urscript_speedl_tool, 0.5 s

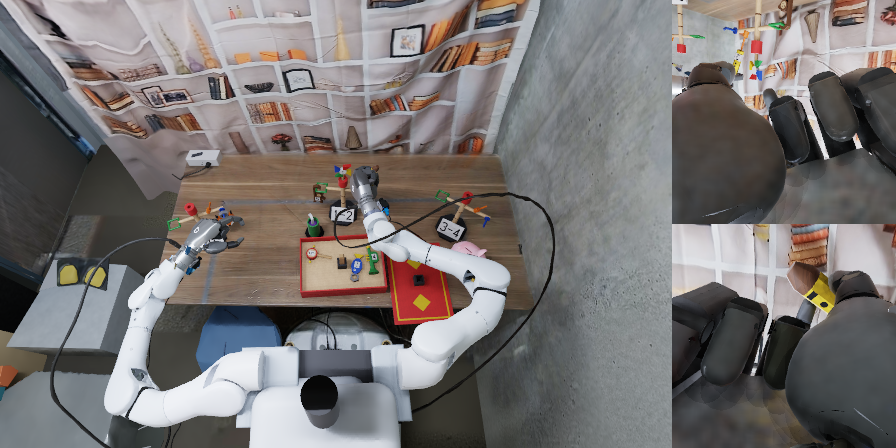R 104 1090 793, 55 21 81, 71 40 -59, 21, tips -35 -149 232, -35 -178 232, -9 -140 134, 11 -142 126, 27 -153 114. L -336 1089 558, 77 59 26, -2 -39 92, 36, tips -41 147 228, -41 192 229, -13 148 138, 9 151 137, 24 157 120. Camera 1416, -2 88 47, 100 2 0

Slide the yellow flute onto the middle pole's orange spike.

speedl(in_tool([-0.016, 0.000, 0.000, 0.00, 0.00, 0.00]), a=5) # right
rq_move(255) # right
set_thumb([0.000, 0.000, 0.000]) # right
set_index([0.000, 0.000, 0.000]) # right
set_middle([0.000, 0.000, 0.000]) # right
set_ring([0.000, 0.000, 0.000]) # right
set_little([0.000, 0.000, 0.000]) # right
speedl(in_tool([0.000, 0.000, 0.000, 0.00, 0.00, 0.00]), a=5) # left
rq_move(157) # left
set_thumb([0.000, 0.000, 0.000]) # left
set_index([0.000, 0.000, 0.000]) # left
set_middle([0.000, 0.000, 0.000]) # left
set_ring([0.000, 0.000, 0.000]) # left
set_little([0.000, 0.000, 0.000]) # left
